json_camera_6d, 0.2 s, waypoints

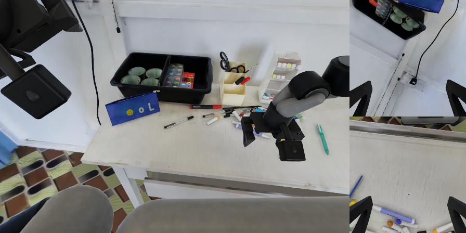R 247 75 488, 0 71 71, -100 -1 1, 89. L -186 -112 259, 1 -15 99, -85 51 9, 89. Base. Camera 512, -1 -69 -72
{"right": {"position": [0.247, 0.075, 0.488], "rotation": [-0.021, 0.705, -0.709, -1.000, -0.015, 0.015], "gripper": 0.089}, "left": {"position": [-0.186, -0.112, 0.259], "rotation": [0.522, 0.845, 0.121, -0.853, 0.514, 0.091], "gripper": 0.089}, "base": [0.000, 0.000, 0.000]}

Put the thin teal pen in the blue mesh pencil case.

{"right": {"position": [0.247, 0.075, 0.489], "rotation": [-0.022, 0.705, -0.709, -1.000, -0.015, 0.015], "gripper": 0.089}, "left": {"position": [-0.186, -0.112, 0.259], "rotation": [0.522, 0.845, 0.121, -0.853, 0.514, 0.091], "gripper": 0.089}, "base": [0.010, -0.003, 0.006]}
